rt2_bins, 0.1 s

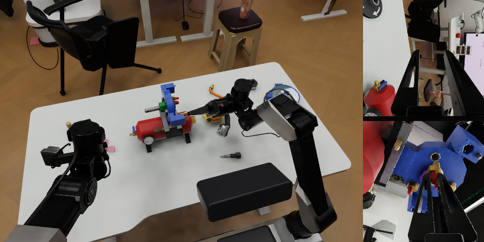R 408 -57 147, 2 100 0, -49 1 87, 8. L 376 281 241, 89 28 -36, 40 -11 91, 27. Camera -51 109 805, 55 -16 -82, -27 -96 0

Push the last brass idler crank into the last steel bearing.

0 128 130 128 128 128 128 255 127 130 127 128 129 128 181
